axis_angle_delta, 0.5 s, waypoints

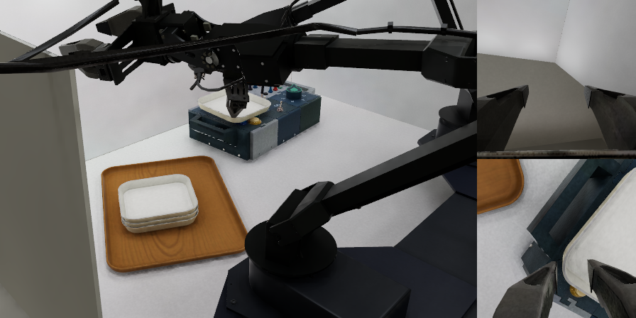R 451 -58 137, 37 -20 -91, 64 -65 41, 25. L 302 382 414, 96 27 -8, -28 94 -19, 68. Camera -327 742 604, 61 -64 -48, -72 -69 0

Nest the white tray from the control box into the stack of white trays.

right position: -0.4 -0.4 -1.9; rotation: -0.55 0.84 0.07 1.9; gripper: 2.6
left position: 0.0 0.0 0.0; rotation: -0.43 -0.88 0.18 0.1
